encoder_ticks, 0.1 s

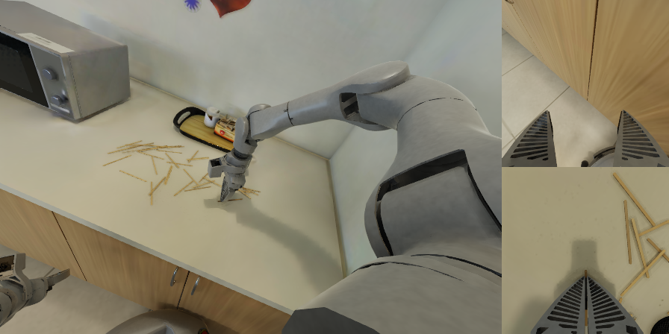R joints 59 -50 -148 -95 42 -28 39, 484 -344 14, 0 0 -100, 99 -12 0, 0. L joints 67 1 0 -102 -1 54 -1, 455 224 -176, 53 -2 -85, -2 -100 1, 119. Base. Head -33 45. Camera 60 -10 641, 57 -54 -62, -45 -84 32
2724,1478,360,962,2530,1726,2487,0,2808,2060,2052,883,2040,2659,2035,119,0,0,2048,1668,2561

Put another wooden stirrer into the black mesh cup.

2724,1479,360,962,2530,1726,2487,14,2808,2060,2052,883,2040,2659,2035,119,0,0,2048,1668,2561
